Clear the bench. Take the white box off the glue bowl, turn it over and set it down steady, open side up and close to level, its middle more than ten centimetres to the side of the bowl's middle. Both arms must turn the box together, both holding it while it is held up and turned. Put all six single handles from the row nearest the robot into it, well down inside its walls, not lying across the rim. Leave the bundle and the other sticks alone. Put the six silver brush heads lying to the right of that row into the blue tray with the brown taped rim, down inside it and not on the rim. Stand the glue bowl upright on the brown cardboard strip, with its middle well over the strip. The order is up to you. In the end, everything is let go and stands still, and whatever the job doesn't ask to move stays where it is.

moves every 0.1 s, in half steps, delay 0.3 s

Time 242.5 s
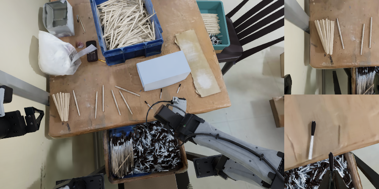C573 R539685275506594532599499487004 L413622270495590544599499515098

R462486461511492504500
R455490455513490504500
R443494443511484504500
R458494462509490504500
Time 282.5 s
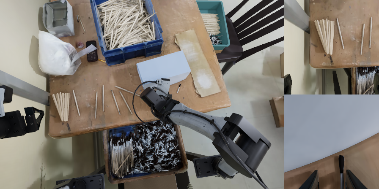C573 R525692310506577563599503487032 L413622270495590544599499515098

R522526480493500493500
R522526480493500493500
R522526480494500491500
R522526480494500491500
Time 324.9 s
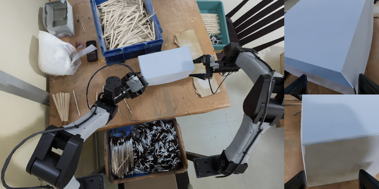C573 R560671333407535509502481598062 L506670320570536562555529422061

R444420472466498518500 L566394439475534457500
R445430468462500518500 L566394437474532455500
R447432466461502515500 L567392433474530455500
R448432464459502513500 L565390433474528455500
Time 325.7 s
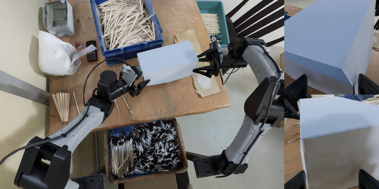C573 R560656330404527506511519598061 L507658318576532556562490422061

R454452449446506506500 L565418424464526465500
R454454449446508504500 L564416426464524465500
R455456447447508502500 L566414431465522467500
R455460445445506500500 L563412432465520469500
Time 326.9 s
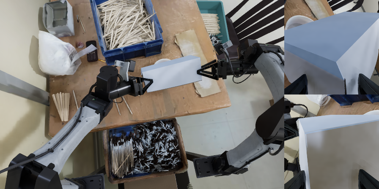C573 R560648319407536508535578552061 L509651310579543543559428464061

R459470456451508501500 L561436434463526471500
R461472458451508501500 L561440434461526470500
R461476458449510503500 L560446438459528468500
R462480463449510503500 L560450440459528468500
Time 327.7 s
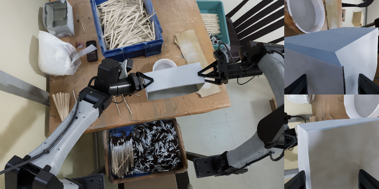C573 R562648312411545502545589500061 L510650306581551530552415505061

R465488467448518507500 L553460445455524467500
R465486469450518507500 L552462447455522469500
R465486471450518507500 L550466448452520471500
R464486473450520505500 L550470450452518471500
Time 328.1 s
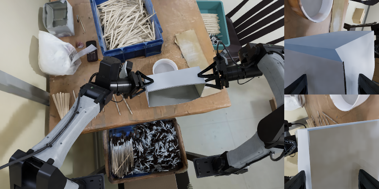C573 R563651310412548499547584473061 L510652305583552520547416526061

R464490477450520505500 L547474454452516473500
R463492479448520505500 L545478453450512475500
R460492483451520503500 L544478457449508477500
R460498487451520503500 L544482461447506480500
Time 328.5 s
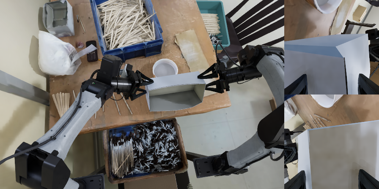C573 R564654307415552496546572449061 L511654304585552511542422546061

R457502488449520503500 L541484465446502484500
R455506492449518503500 L540486469448500486500
R452510493449518501500 L538484472449498489500
R452508497451518499500 L539484475451496491500
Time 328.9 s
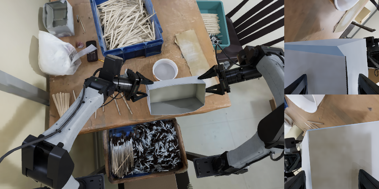C573 R565657306418557494544555429061 L512658303585553504537435566061

R451502499456516498500 L541484477452494493500
R451500503458516498500 L541486477452494495500
R451502501458516498500 L541490475452494497500
R449502499458516498500 L543494475453492500500
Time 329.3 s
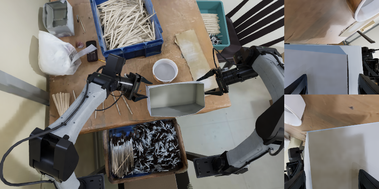C573 R566662305422561488539533414061 L511663303582557499532455583061

R450500497458516496500 L545496476453492502500
R450500497458516494500 L547498474453494504500
R450500497462516495500 L550500472455496504500
R449500499466514496500 L552498471461498501500
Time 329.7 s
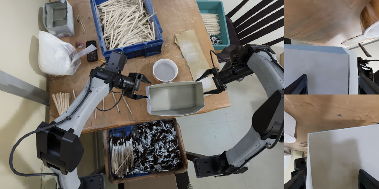C573 R566667306426565482534512407061 L510666304578562494525478594061

R449496499469514501500 L554492471468500498500
R449492499473512501500 L554488469470502495500
R449492499477510502500 L557484468471502493500
R447492499479510502500 L557484466471502493500
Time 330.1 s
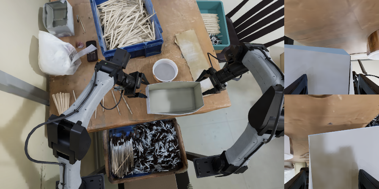C573 R567671306431568475528493404061 L509671304571570486519501598061

R447492499479510502500 L559484466471502491500
R445488500484508507500 L561480468478504488500
R445482500488506510500 L561474468483506483500
R443478500492504513500 L561470464487506479500
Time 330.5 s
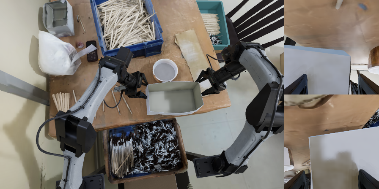C573 R567673305435570471523482404061 L509674304565573481515513598061

R443478500493504515500 L561466464488506477500
R443478500495504515500 L560466462488506477500
R443478500495504515500 L560466462488508477500
R443478500495504515500 L560466462488508477500
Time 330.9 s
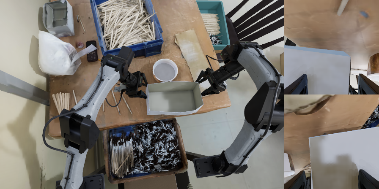C573 R567674305437571469521477405061 L509676305563575479513517598061

R443478500495504515500 L560466462488508477500
R443478500495504515500 L562466462488508477500
R443478500495504515500 L562466462488508475500
R443478500495504515500 L562466462488508475500
R443478500495504515500 L560466462488508477500
R442488508495502515500 L559474466488504477500
R438498515495498515500 L558482470488502475500
R438508515495498515500 L559492468488502475500
R436510507495500517500 L556490461484504477500
R436504505497500518500 L554482461486506477500
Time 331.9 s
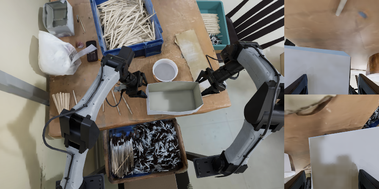C573 R568675306437571469521477405061 L509676306563575480512516598061

R436494505501502518500 L556474461486506475500
R437494501499502518500 L556478461486506475500
R435496498499502518500 L556480459486506475500
R436500496496502520500 L556480459486506475500
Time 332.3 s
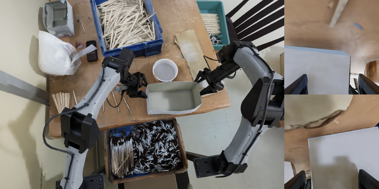C573 R568679308438571467523475406061 L509680306563576481511516598061

R436504492494502519500 L556480459486506475500
R437508490492502519500 L556476461486506475500
R437508489492502519500 L558472462486506475500
R439506489491502517500 L558468462486506475500
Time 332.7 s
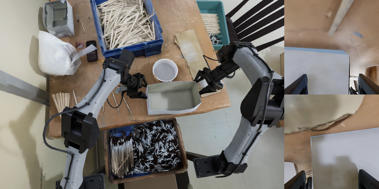C573 R567680309438572468523478405061 L509683306563576481510516598061

R439506487491502517500 L558468462486506475500
R441506489491500517500 L558468462486506475500
R441506487491500517500 L556468461486506475500
R441506489493500517500 L558468462486506475500
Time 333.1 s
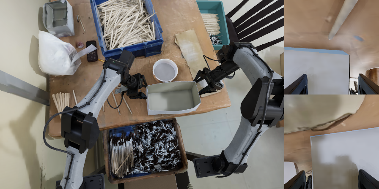C573 R567680309437571469522478405061 L509683306562576481510516598061

R441506489493500517500 L558468462486506475500
R441506489491500517500 L558468462486506475500
R441506489491500517500 L556468461486506475500
R441506489493500517500 L556468461486506475500
R441506491493500517500 L558468462486506475500
R441506489493500517500 L556468461486506475500
R467502492494500513495 L528474469489506480495
R493498495496500509495 L498480475492504486495
R492500499498500510490 L502480478494504487490
R516496503501500504490 L476484487499502494490
R541490508505500497490 L447486500504500501490
R535490506505498495490 L453482500504500501490
R555484508507496493493 L436468503506500501490
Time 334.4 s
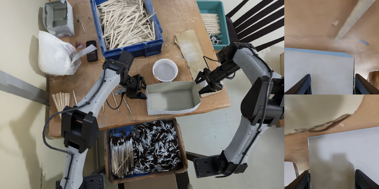C573 R567680308435569468523477405051 L508684305564574479511518598050

R566478504505494493500 L429456499506500501490
R556478504516482489500 L416444491508504501490
R538484503525468486500 L410434490510506502491
R514484499529458485500 L413438486515512505495
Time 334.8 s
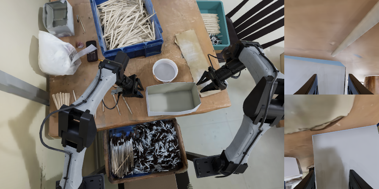C573 R572677309433568469521477405040 L502686306563575479511519598035

R506478501533452484500 L419446485521518510500
R499472506536450482500 L426460482526524515500
R497468508540450481500 L431472479529530521500
R496468509540450481500 L429480479528532525500
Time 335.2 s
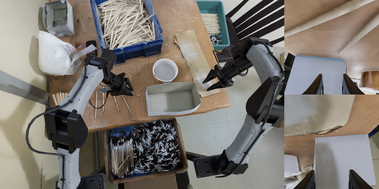C573 R578676311438572470529486406039 L490680305560577480512517598025

R497466514542452481500 L427484478528532527500
R496468520546452482500 L422486480528532527500
R496468522546452482500 L422486482528532527500
R496470520546452482500 L422486484529534528500
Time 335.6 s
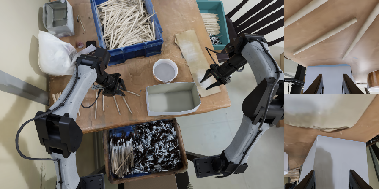C573 R576675311448579467549497413039 L481678304550585483524506597025

R496470522546452482500 L424486484531534528500
R496470520544452482500 L422486484529534530500
R495474515542452481500 L422484482529534532500
R496478513542452481500 L420486483529534532500
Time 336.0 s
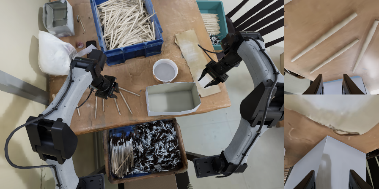C573 R574674315457586472567509426039 L472679302536592487538498592025

R496480509540454481500 L420488481527534531500
R497480508538454481500 L420488481525534531500
R497480508538454481500 L420488479525532531500
R494482509538454481500 L420488479525532531500
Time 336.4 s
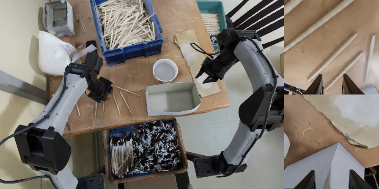C573 R571673319466592482581520445039 L464679301522597497553490584025

R494480509538454481500 L420488479524532533500
R494480509538454481500 L421488477524534533500
R494480509538456481500 L421490475524534535500
R494480509538456481500 L421490475522534535500
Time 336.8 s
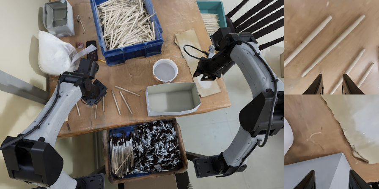C573 R569673322473596493592524467039 L455680300510599509567487573025

R494478509536456480500 L421490475522534535500
R494478509536456480500 L421492473520532534500
R494478511538456481500 L424492472520532536500
R494478511538456481500 L422494471518532536500
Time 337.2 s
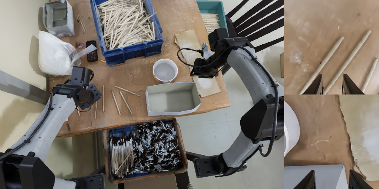C573 R566673325477597504597523492039 L445680300499597524579486560025

R492478509538456481500 L422496471516532533500
R475478524530468483500 L420502469511526528500
R461478538519480485500 L425504468506522523500
R452478550514490488500 L434506470503518519500
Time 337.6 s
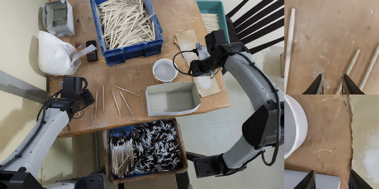C573 R564673328479596517597518516039 L436681299490592538588490546025

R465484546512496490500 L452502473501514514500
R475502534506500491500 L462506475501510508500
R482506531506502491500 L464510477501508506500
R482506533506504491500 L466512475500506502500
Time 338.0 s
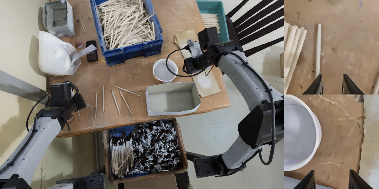C573 R556671333479595522595514529039 L425682297485588544592497538025

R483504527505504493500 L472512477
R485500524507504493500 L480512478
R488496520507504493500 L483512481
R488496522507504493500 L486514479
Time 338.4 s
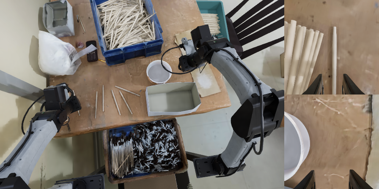C573 R553674337479595522594513531039 L419684296483587546593499537025

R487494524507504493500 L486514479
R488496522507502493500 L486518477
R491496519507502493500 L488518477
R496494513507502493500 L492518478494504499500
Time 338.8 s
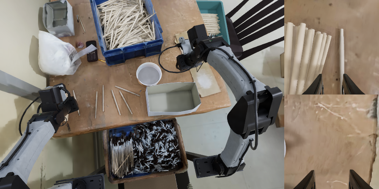C573 R550676339480596521594513530039 L416684296483587547593499536025

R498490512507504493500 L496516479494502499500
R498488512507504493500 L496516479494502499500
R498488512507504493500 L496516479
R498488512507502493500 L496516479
